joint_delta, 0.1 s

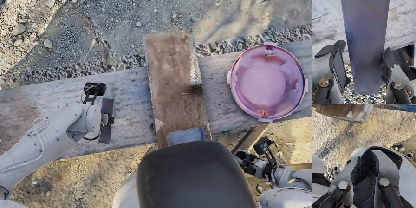R joints -77 7 -1 -118 -19 -18 -35, 133 -254 73, 50 69 -53, 35 -71 -61, 10. L joints 18 -32 -4 -116 0 41 -61, 337 195 125, 8 -13 -99, -22 -97 11, 41. Camera 184 35 1247, 16 -2 -99, -15 -99 0

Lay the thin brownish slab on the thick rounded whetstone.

R500500500500500500500499 L485460520488527487480459
